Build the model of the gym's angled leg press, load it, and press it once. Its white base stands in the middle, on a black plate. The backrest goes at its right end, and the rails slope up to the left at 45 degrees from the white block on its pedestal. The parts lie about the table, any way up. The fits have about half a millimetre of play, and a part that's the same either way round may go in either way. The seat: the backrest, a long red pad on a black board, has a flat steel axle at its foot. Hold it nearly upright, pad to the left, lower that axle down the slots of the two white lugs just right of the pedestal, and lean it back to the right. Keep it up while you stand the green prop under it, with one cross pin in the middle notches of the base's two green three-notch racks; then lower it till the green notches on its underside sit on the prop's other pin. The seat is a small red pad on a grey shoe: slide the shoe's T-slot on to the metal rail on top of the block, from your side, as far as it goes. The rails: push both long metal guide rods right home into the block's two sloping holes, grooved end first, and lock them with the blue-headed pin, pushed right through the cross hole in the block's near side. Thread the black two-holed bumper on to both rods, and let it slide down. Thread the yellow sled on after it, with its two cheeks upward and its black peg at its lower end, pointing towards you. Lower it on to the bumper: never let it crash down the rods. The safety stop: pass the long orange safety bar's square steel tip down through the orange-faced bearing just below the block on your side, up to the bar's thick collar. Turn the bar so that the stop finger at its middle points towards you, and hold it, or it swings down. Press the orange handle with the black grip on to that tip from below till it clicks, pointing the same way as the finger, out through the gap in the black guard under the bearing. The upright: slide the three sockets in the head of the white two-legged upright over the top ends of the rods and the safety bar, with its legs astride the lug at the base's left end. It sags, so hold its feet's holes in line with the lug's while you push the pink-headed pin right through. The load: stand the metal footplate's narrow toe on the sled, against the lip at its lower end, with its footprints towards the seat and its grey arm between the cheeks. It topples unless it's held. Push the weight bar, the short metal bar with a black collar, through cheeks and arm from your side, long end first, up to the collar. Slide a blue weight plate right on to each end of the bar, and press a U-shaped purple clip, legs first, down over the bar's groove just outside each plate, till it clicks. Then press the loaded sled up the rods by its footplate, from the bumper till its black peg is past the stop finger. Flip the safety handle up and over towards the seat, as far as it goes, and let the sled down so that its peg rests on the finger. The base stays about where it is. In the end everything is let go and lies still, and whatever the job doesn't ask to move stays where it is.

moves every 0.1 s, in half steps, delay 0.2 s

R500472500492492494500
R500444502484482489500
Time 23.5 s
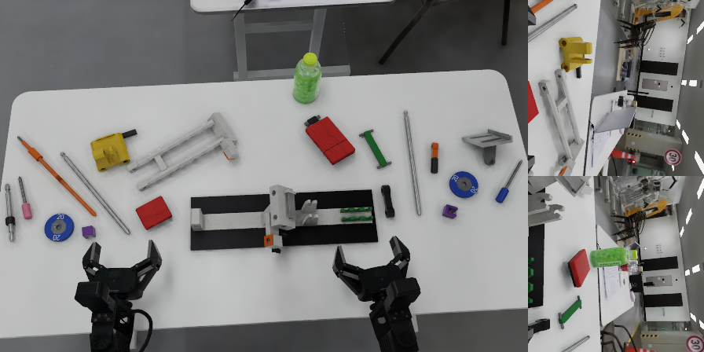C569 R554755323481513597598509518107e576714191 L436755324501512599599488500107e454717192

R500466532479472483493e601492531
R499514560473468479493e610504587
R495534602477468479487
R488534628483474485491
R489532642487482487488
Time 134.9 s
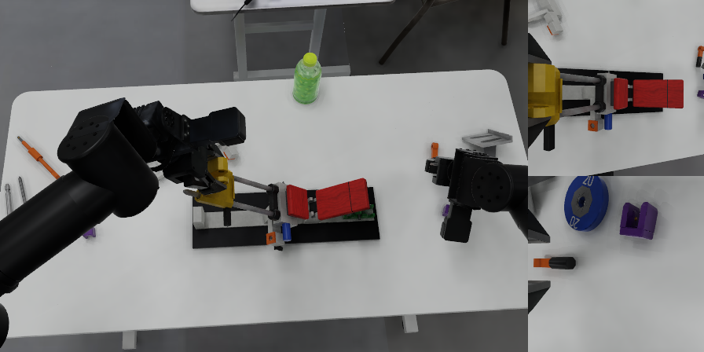C569 R602767362506586550401499513037e616678265 L486717338544590502504500400043e412664271

L536538502
L536538502498498500490
L538538502
L536536502
L530532501
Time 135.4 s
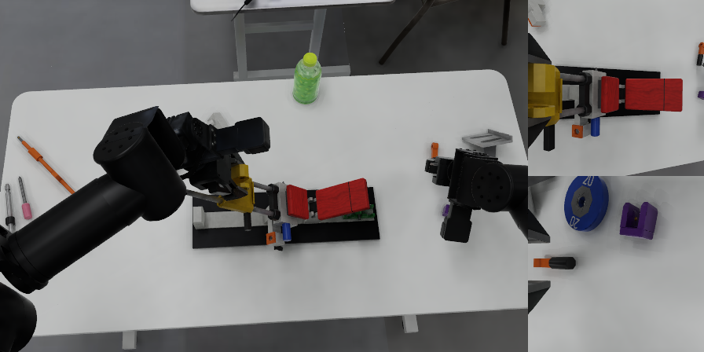C569 R602767362506586550401499513037e616678265 L496727338544590502505500400043e419670274

L524524501
L518520501
L516516501
L514514501
L512512501
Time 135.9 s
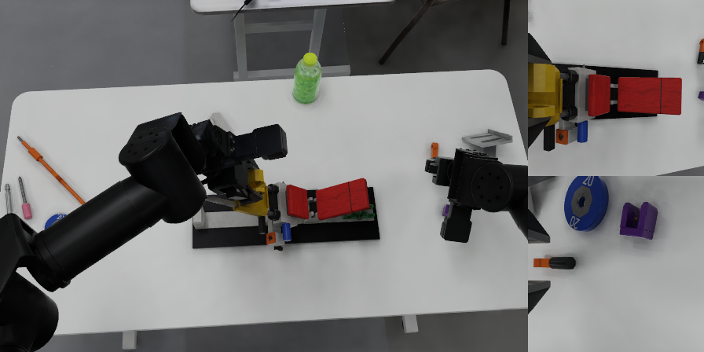C569 R602767362506586550401499513037e616678265 L502733338544590502505499400043e425673275

L512512501
L508508500
L508508500
L508510502
L508508500
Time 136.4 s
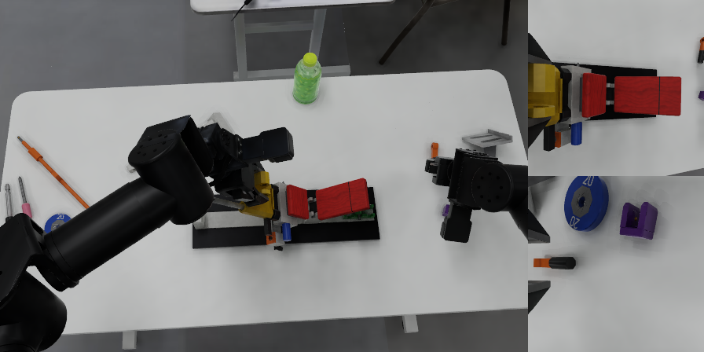C569 R602767362506586550401499513037e616678265 L504735338544590502505499400043e427674275

L504504500
hold
hold
L500500500500500500514
L500500500500500500512
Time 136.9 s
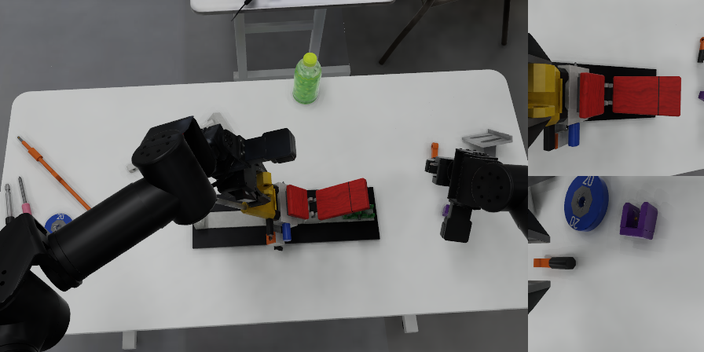C569 R602767362506586550401499513037e616678265 L505736338544590502505499400043e428675276

L500500500500500500511
hold
hold
hold
L492486500
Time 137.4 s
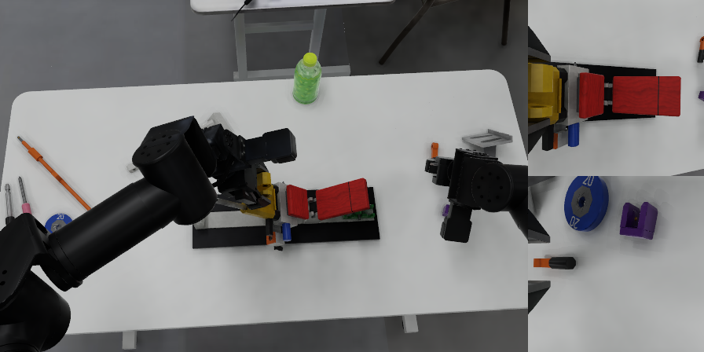C569 R602767362506586550401499513037e616678265 L505736338544590502505499400054e428675276

L486474499
L476450501
L468434498
L458418500
L450412498
L432408501502480498500
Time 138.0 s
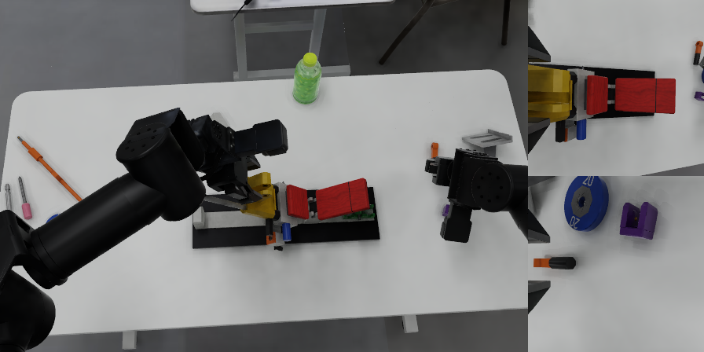C569 R602767362506586550401499513037e616678265 L500727338544590502505500400054e423670275

L418408504506458498500
L410424508510442496500
L410440506510436496500
L410468502508432494493
L416480504508432494493
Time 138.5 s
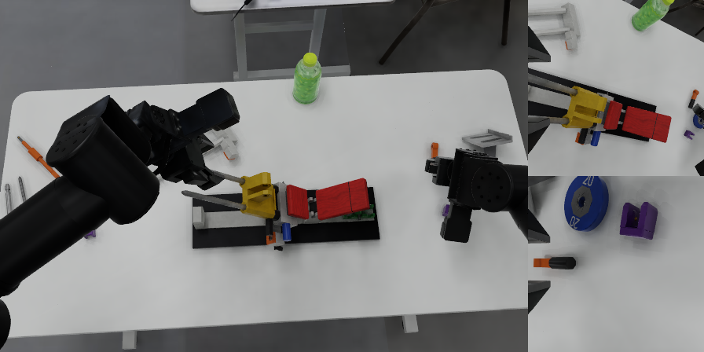C569 R602767362506586550401499513037e616678265 L481707339541589520537504407054e411665270

L401494509508426496492
L381496514510414496495e456508456
L367508512510402496494e449522437
L353522511510390494495e440528421
L335540510508380494493e438536409
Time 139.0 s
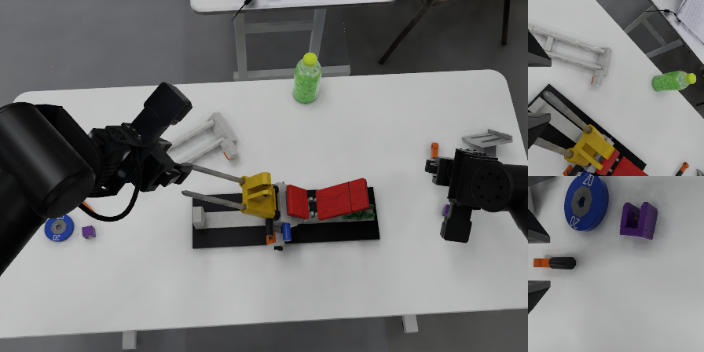C569 R602767362506586550401499513037e616678265 L467706341531586541572507430045e405667264

L321560507506372494495e445544403
L318586501502374496494e458552408
L336604492498390496500e478556423
L382612492500420496493
L404600507506432496495
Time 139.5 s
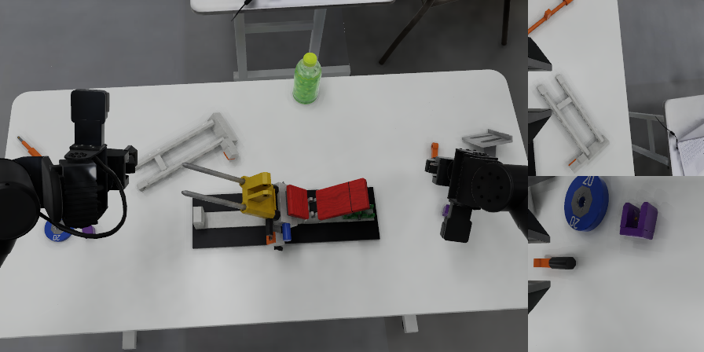C569 R602767362506586550401499513037e616678265 L441711347497579561600507496038e397674251

L405610509504434496500
L407614514504438494500
L413618518502448496500
L417618522502458496500
L431608525502478496500
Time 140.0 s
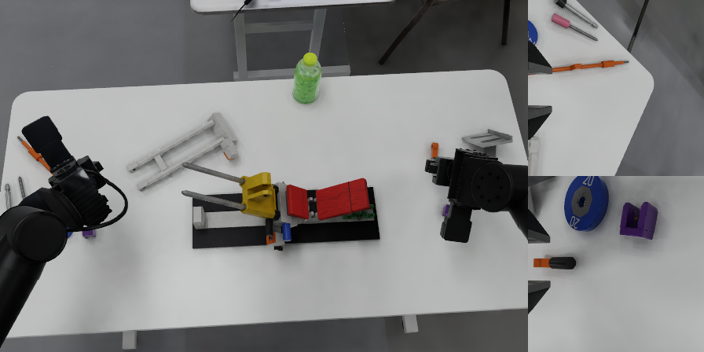C569 R602767362506586550401499513037e616678265 L410740350459577549579502562032e402688244

L441594527500494498500
L451574530
L461562530
L481532521
L496508508
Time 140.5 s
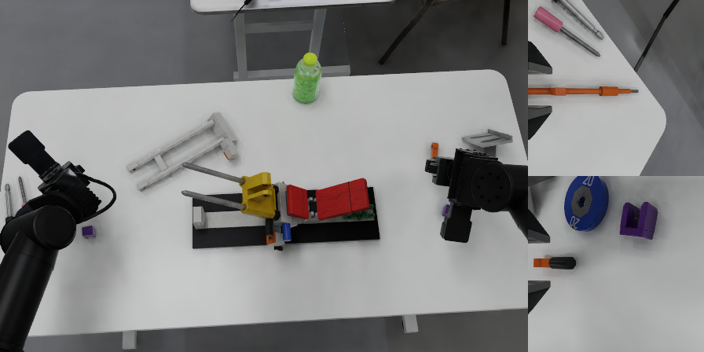C569 R602767362506586550401499513037e616678265 L394764356454577544569501572032e412693251

L504498506
L504500504
L504500504
L504500504
hold
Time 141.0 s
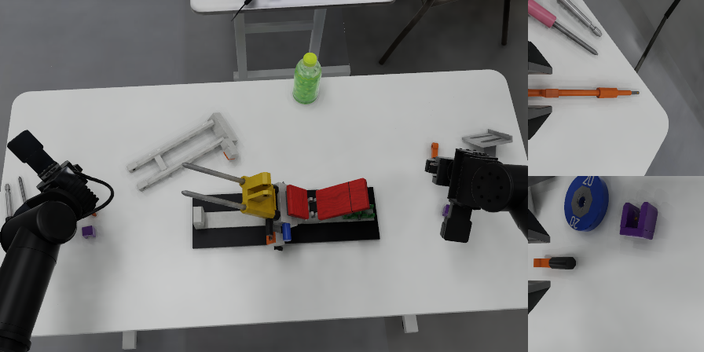C569 R602767362506586550401499513037e616678265 L392767358454577543569501572032e414692254

hold
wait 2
R501520514 L489518512
R503540526498502500500 L481536521
R501542524 L479536519
R501530520 L483526517
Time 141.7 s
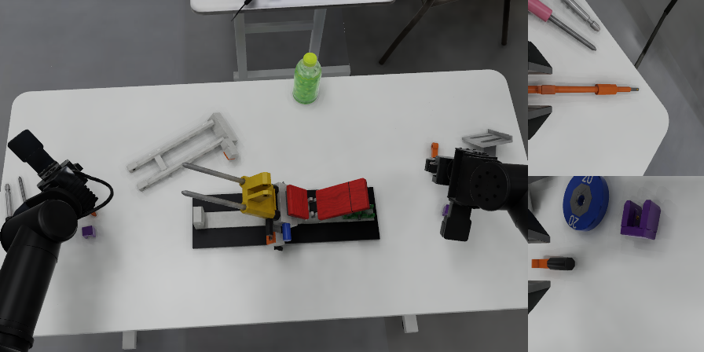C569 R602769364506586550401499513037e614679266 L391769360454577545570500572032e416692256

R503522516 L487518515
R501520512 L489514512
R502510508500502498464 L496506506502500500468
R502504502500502498464 L498500502500498502468
R500498502500500500475 L498502498500500500479
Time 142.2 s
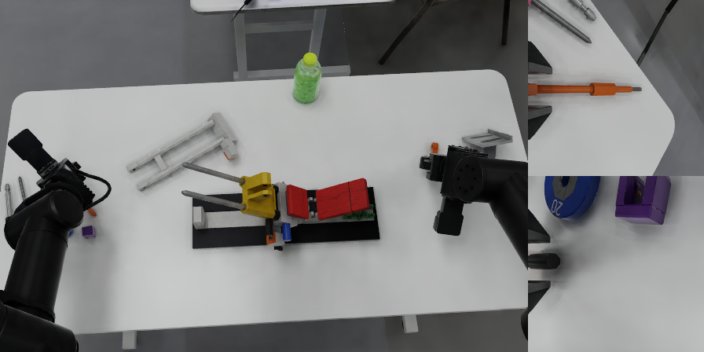C569 R603776368507587549401500514031e604681272 L388775363454577544570500572027e425689265

R500500500500500500486 L498502498500500500491
R502500500500500500486 L498502498500500500491
R502500500500500500486 L498502498498500500491
R500490498 L500492496
R500480496 L502482494
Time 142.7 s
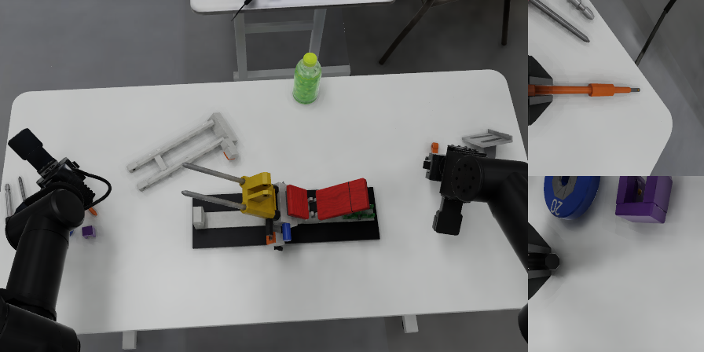C569 R603776368507587549401500515015e604681272 L388775364454577545570500572010e425689265

R498454492 L500454490
R497434488 L499432486
R498452494 L498452494
R498484500 L496484498
L498500496
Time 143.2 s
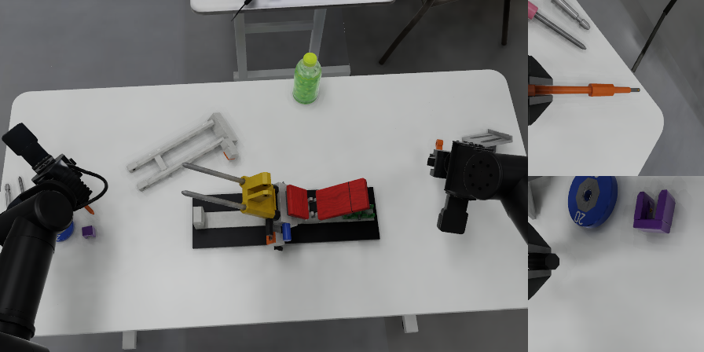C569 R602768367508587549401500515015e610678270 L389767362454577544570500572010e417690259

hold
L496498498
L496498500
hold
hold
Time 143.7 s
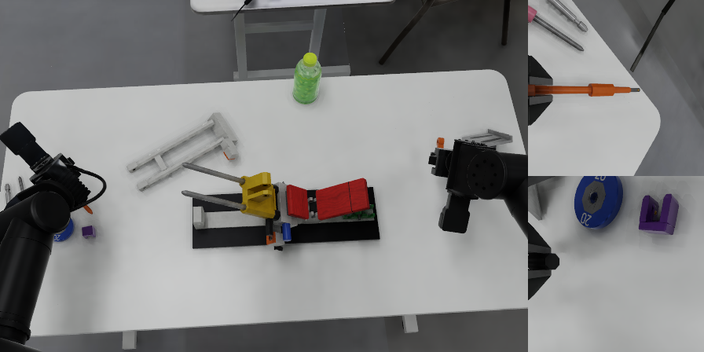C569 R602766367507587549401500515015e612678269 L389765362454577545570500571010e415690258

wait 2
R491476478498496508490 L500480498500510510491
R480450455497494518490 L502460496499522520491
R465454432497494524490 L508456490498536532491
R446474415495492526490 L515464485496544538491
R425494402493490526490 L523468475494548540491
R417500400495490524490 L529466471494552542491
R405508399495490524490 L540466464494554544491
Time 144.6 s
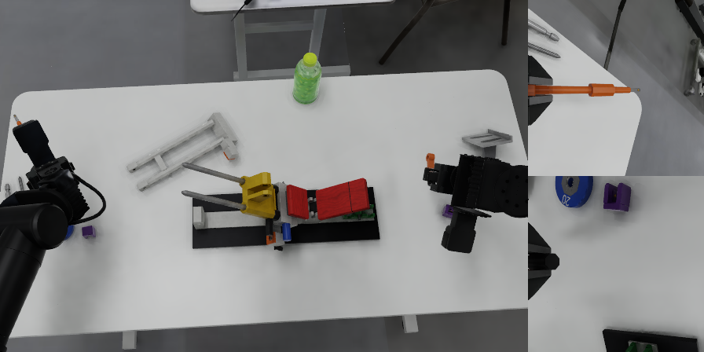C569 R594759354491588546402484510015e623675259 L389757360450568554582517555010e407688251

R403512399493490524490 L548470460492554544491
R398512405493490526490 L554470457492554542491
R396514411495492526490 L558468455494554542491
R390516415493492526490 L564468451494554542491
R386518416493490526490 L569470449492554542491
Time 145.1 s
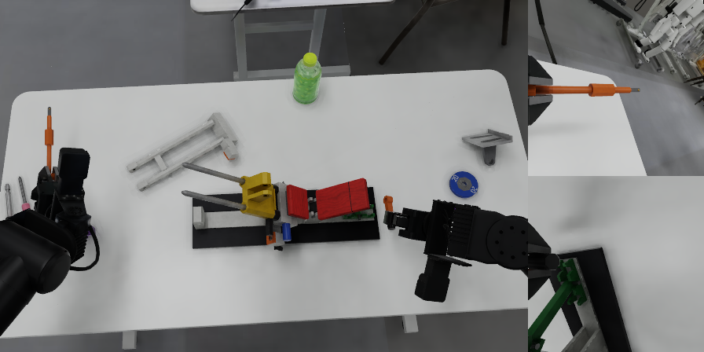C569 R567760329465585540408461503015e630677246 L399745351456549575582556511010e394679240

R379518428493490528490 L575470448492554542491
R377520434493490530490e468554490 L577470446492552542491e477470471
R384516456493490530490e460556498 L585472446492552542491e483476475
R393514473493490528490 L589476444492552542491
R414508500495494520490 L593480442490552542491
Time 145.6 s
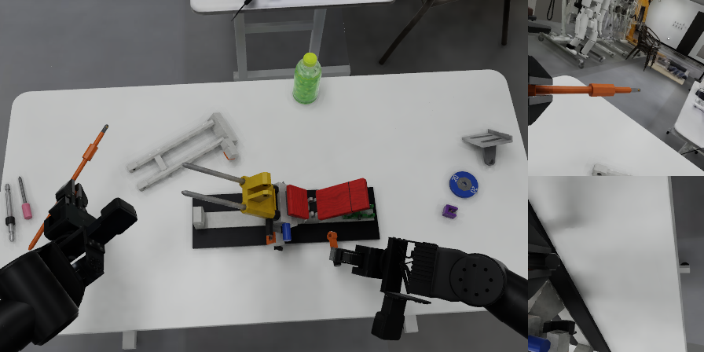C569 R538764312442575532420440498015e626685243 L415735340476539589550584477010e387670233

R426504506495496514490 L595478444490552542491
R458500508498498508490 L601480447492550542491
R484498503 L603484447492550542491
L611490449490552542491
L610492453490550542491
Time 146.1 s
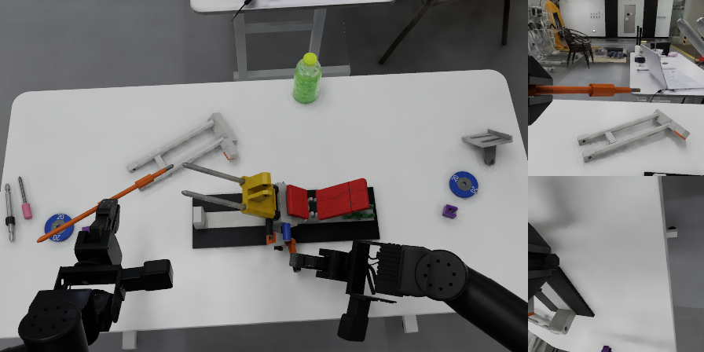C569 R520765311431568526429429497015e617693246 L436728329500539592504592462010e385666230

L614498459492550542491
L618502464492550542491e514510533
L605510475492544538491e518514537
L591514484494538534491
L552508493497522520491
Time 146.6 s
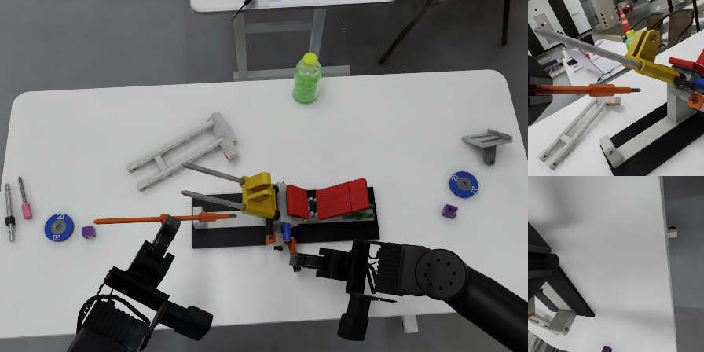C569 R520765311431568526429429498015e617693247 L467726318525550583448579468010e387666237

L518504497500506506491
L498506498
L498506496
L498506496
L500506496
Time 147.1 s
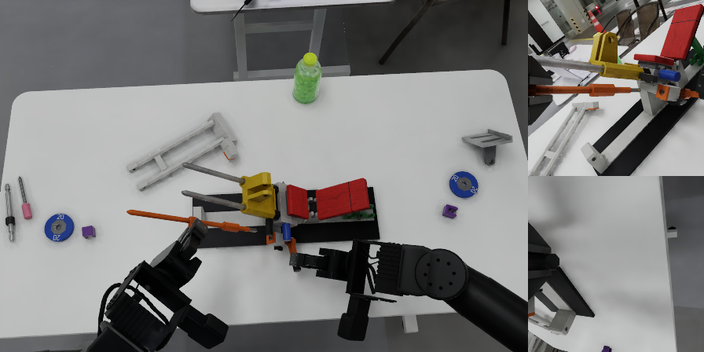C569 R520765311431568526429429498015e617693247 L476726317530553579436573475010e389667242

L500506496
hold
hold
hold
hold
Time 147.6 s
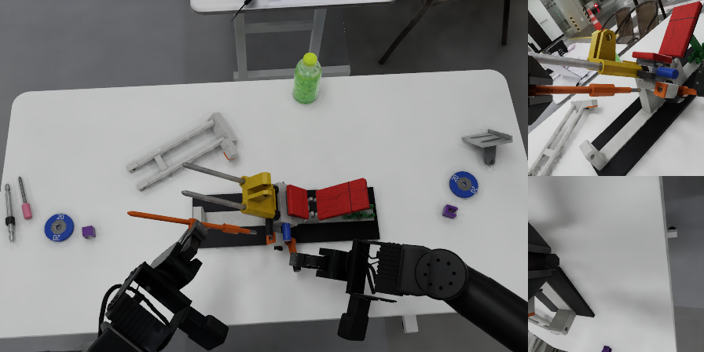C569 R520765311431568526429429498015e617693247 L476727317530554579436572475010e389667242

L510504500498502502491
L518508501498504504491
L522506501500506504491
L518504501
L514504501500504502491
L514504501
L514506501500502502491
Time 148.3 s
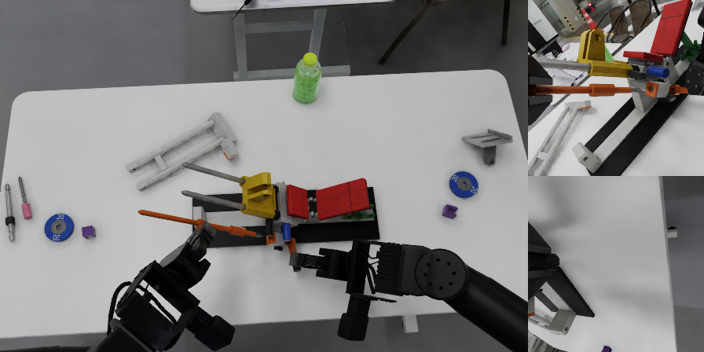C569 R520765311431568526429429498015e617693247 L480729317531556577433570476010e391669245

L514504501502502502491
L508504498
hold
hold
hold
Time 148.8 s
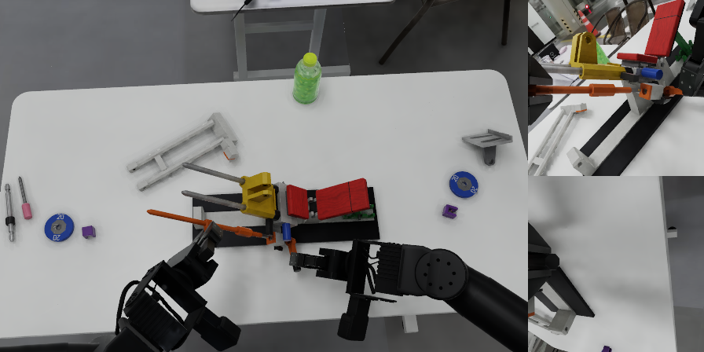C569 R520765311431568526429429498015e617693247 L482729317531556577432570477010e393670247

hold
L506506500
L512514499
L516518497
L514518497
L508510498
L508508500
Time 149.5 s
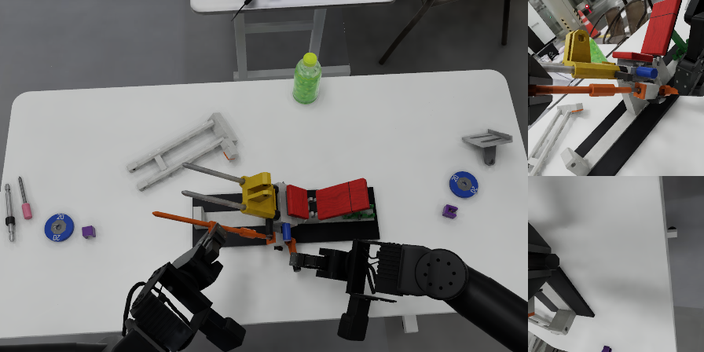C569 R520765311431568526429429498015e617693247 L484732317531555577432570477010e395672248

L510508500
L510508500
L508510498
L510510498
L510510498
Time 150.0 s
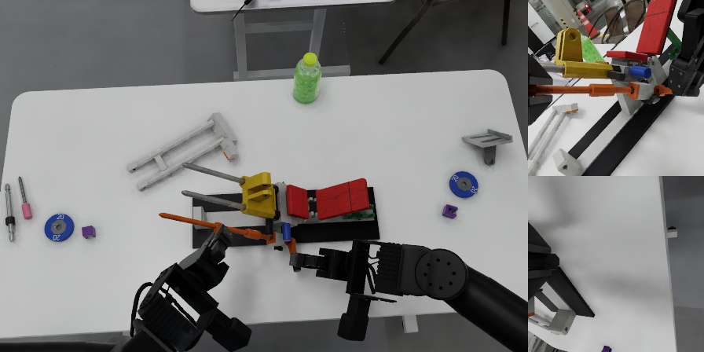C569 R520765311431568526429429498015e617693247 L487734317531555577432570477010e397674250

L506506500
hold
hold
hold
L506506500
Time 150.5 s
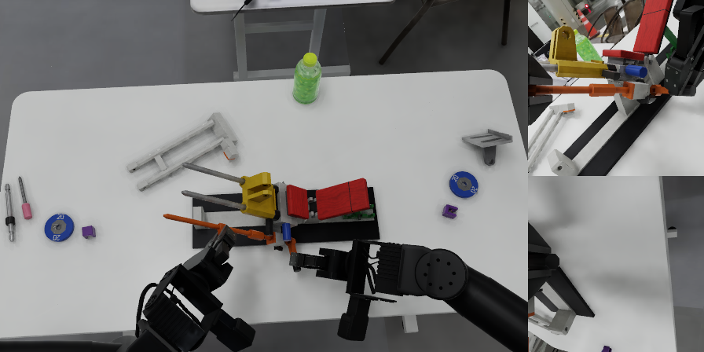C569 R520765311431568526429429498015e617693247 L488735317531556577432570477010e398675251

L512512501
L514514501
L512512501
L508508500
L508508500
L510508500
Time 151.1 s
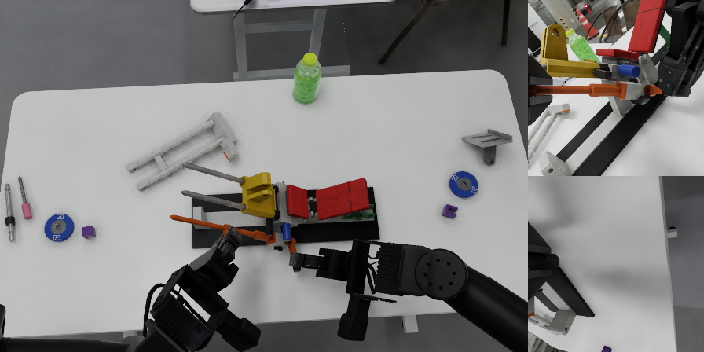C569 R520765311431568526429429498015e617693247 L490738317531556577432570477010e401678253

L506506500
L506506500
L506506500
L506504500
hold
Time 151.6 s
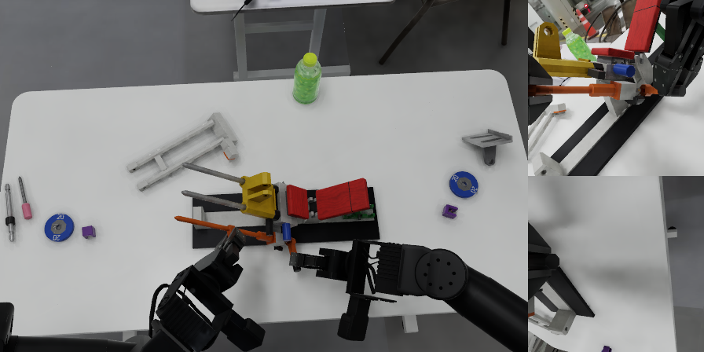C569 R520765311431568526429429498015e617693247 L492740317531556577432570477010e402679254

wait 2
L502502498
L502502498
L504502498
L504502498
L502502498
L502502498
L504502498
L504502498
L504502498
R496494500 L504502498
R490488498500500498490 L502502498
R490488498 L502502498
R492490502 L504502498
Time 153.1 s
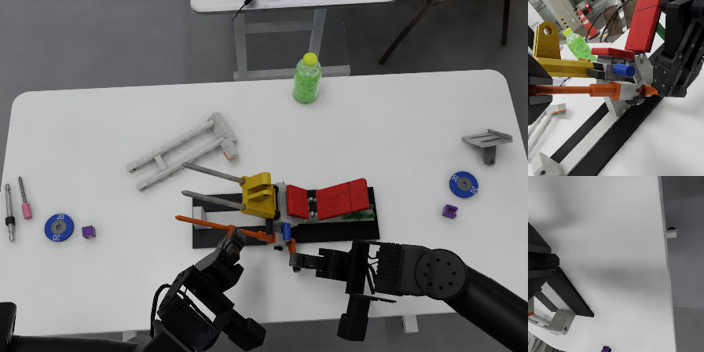C569 R520765310432568526429430498015e617693247 L492740317531555577432570477010e403679254

R494494504 L504502498
R494494504 L504502498
R496494504 L502502498
R498494504 L502502498
R498494502 L504502498
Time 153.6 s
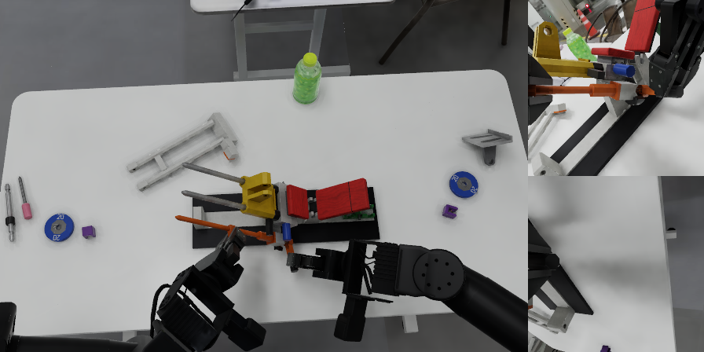C569 R519764310432569526428430498015e617693247 L492740317531555577432570477010e403679254

R498496500 L504502498
R496494500 L504502498
R492492500 L504502498
R492492502 L502502498
R494494500 L502502498
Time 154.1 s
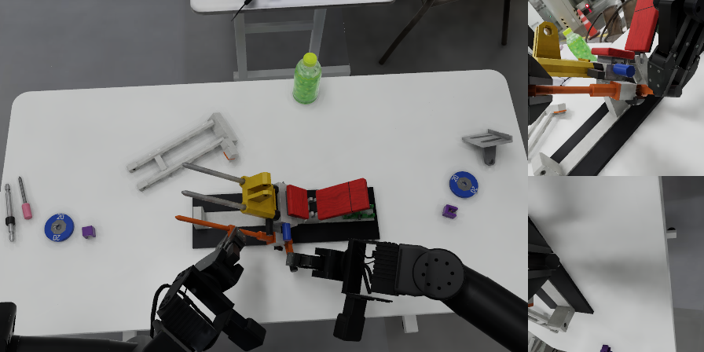C569 R519763310432569526428430498015e617693247 L492740317531555577432570477010e403679254

L504502498
L504502498
L504502498
L504502498
L504502498
L504502498
L504502498
L504502498
L504502498
L504502498
L504502498
R498498500 L504502498
R496496500 L504502498
R494494500 L504502498
R492492500 L504502498
R488488499 L504502498
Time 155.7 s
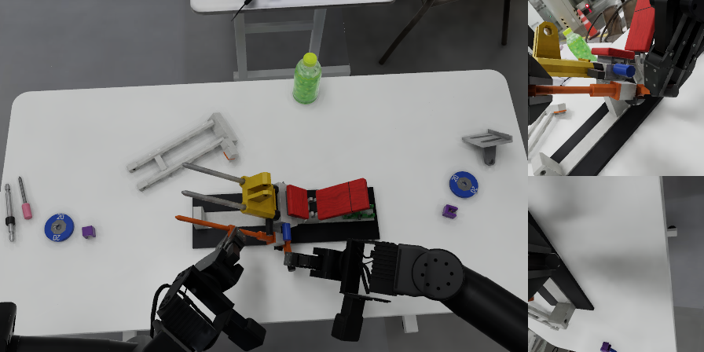C569 R518762310432569526429430498015e617694247 L492740317531555577432570477010e403679254

R486486499 L504502498
R488488499 L504502498
R490490500 L504502498
R492492500 L504502498
R492492500 L504502498
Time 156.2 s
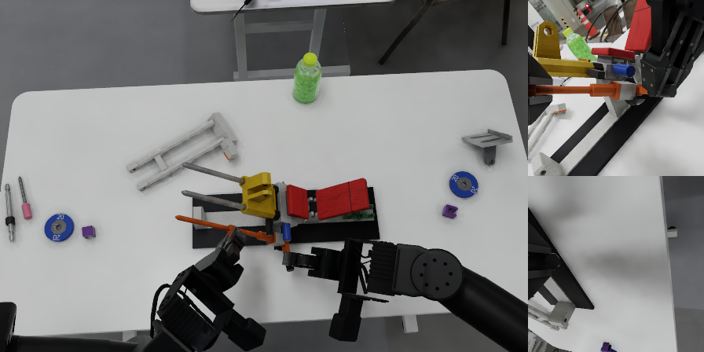C569 R517761310433569526428431498015e616694247 L492740317531555577432570477010e403679254

R494492500 L504502498
R494494500 L504502498
R494494500 L504502498
R496496500 L504502498
L504502498
L504502498
L504502498
L504502498
L504502498
R498498500500500500514 L502502498500500500514
R500500500500500500512 L502500500500500500512
R500500500500500500510 L502500500500500500510
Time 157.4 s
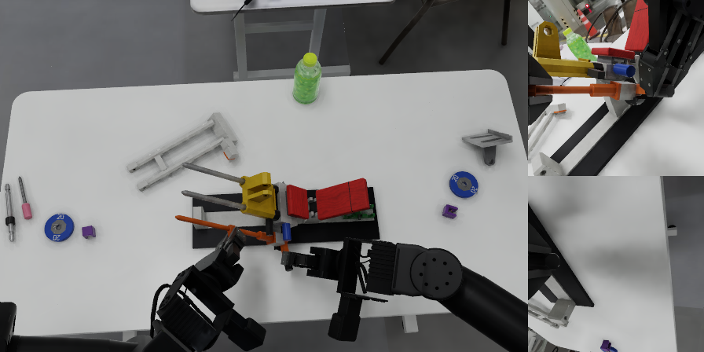C569 R516760310432569526428430498015e616694247 L492740317531555577432570477011e403679254

R508506502 L498500500
R508508500
R508508500
R506508500
R506506500
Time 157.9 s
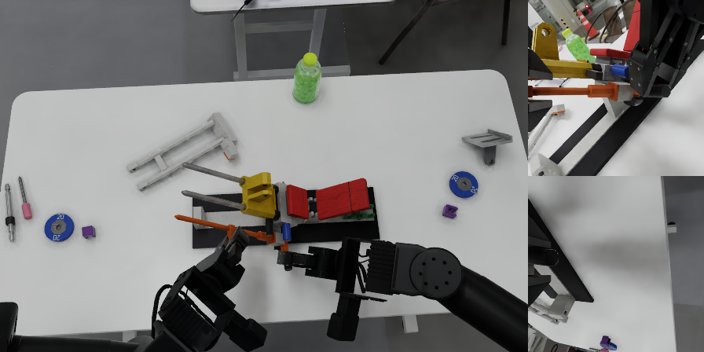C569 R515759310431568526429429497026e616694248 L493740317531555577432570477021e403680254

R506506500
R504504500
hold
hold
hold
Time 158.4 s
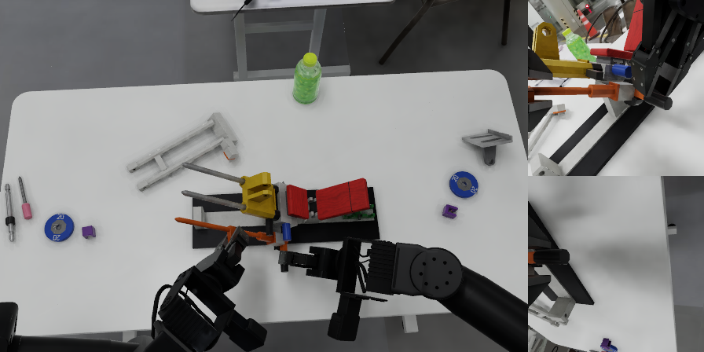C569 R516760310432568526429430498026e617693247 L493740317531555577432570477021e403680254

R510490496 L494492490
R520480493 L491484478
R535462488 L486470459
R545450482 L481462447
R531466489 L475462447490492494500
R510488496 L472468453481482487500
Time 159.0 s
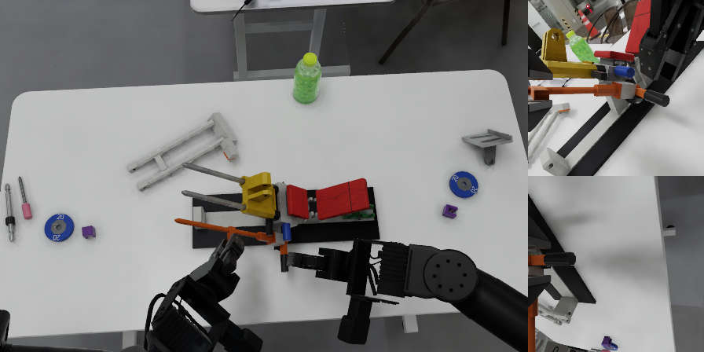C569 R521755308432569526429430498026e620691245 L490736311530555578432570477021e400678251

R496496498 L465472468473472481500
R496496498 L459476482469466476500
R496496498 L446480501465460474505
R498496500 L435486513463458472505
L426484539467458472506e470474459
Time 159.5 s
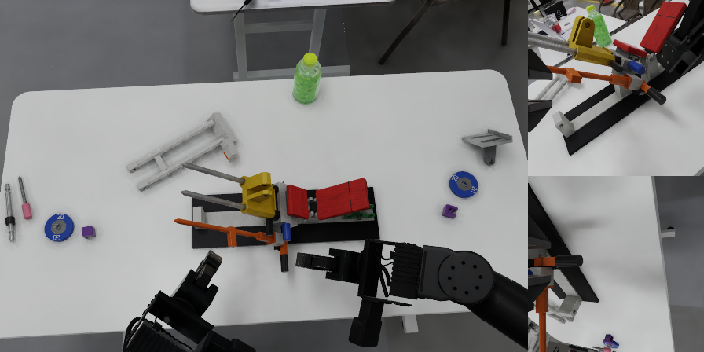C569 R524753308432569526428430498026e624688244 L482730303523566571447570453021e394675245

L419490552469456472500
L414502572469454472505
L412512584469454472500
L413522604471454475505
L417534610469456476500
